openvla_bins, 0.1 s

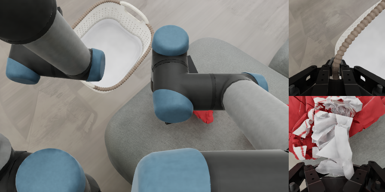R 52 31 895, -1 51 86, 28 83 -49, 6. L -262 -130 998, 1 23 97, 99 -17 3, 9. Camera 1195, 1 -51 -86

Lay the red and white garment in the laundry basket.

128 119 116 128 132 135 1 128 128 128 128 128 128 1
